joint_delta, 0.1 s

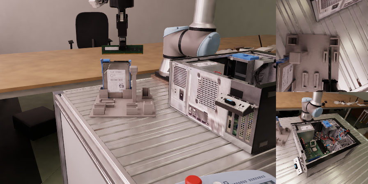R joints 15 -94 109 -105 -90 40, 252 -397 234, 0 0 -100, 90 -43 0, 3. Camera 1002 -742 357, -83 45 -33, 47 88 0

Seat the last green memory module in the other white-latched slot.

R546471519509498451497
